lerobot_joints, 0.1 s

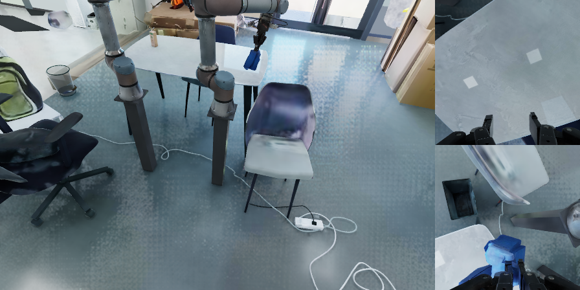R joints 53 -94 103 -81 -94 -97, 370 -441 990, -26 13 -95, -83 47 30, 9. L joints 49 -91 91 -113 -90 -12, 527 23 1130, 31 -27 -91, 50 86 -9, 49. Camera -1194 -504 1634, 70 13 -71, 22 -98 4
{"right_j1.pos": 52.7, "right_j2.pos": -94.1, "right_j3.pos": 102.6, "right_j4.pos": -81.4, "right_j5.pos": -93.8, "right_j6.pos": -96.8, "right_grip.pos": 11, "left_j1.pos": 49.0, "left_j2.pos": -90.9, "left_j3.pos": 90.9, "left_j4.pos": -113.5, "left_j5.pos": -89.9, "left_j6.pos": -11.7, "left_grip.pos": 55}

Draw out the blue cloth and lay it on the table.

{"right_j1.pos": 66.1, "right_j2.pos": -80.6, "right_j3.pos": 95.2, "right_j4.pos": -84.1, "right_j5.pos": -94.4, "right_j6.pos": -98.8, "right_grip.pos": 0, "left_j1.pos": 49.0, "left_j2.pos": -90.9, "left_j3.pos": 90.9, "left_j4.pos": -113.5, "left_j5.pos": -89.9, "left_j6.pos": -11.7, "left_grip.pos": 55}
